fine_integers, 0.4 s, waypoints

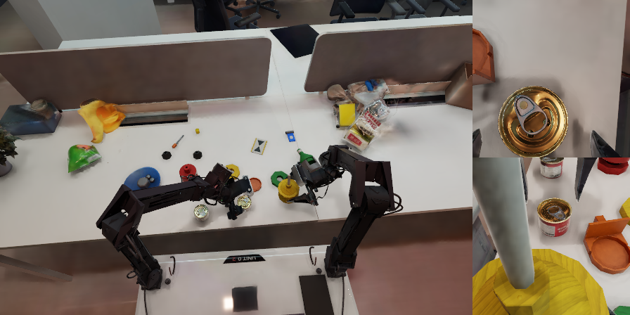R 248 -180 96, -13 87 -48, 99 14 0, 74. L 238 -5 57, 10 -56 -82, -98 -18 1, 74. Camera -153 14 913, 57 -2 -82, -6 -100 -2
24848,-18017,9633,-14368,-16533,-8471,7377,23800,-539,5683,20577,-17045,6374,7372

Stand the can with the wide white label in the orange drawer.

24854,-18015,9648,-14364,-16546,-8498,3236,24290,-2014,3518,20745,-16933,6473,7446
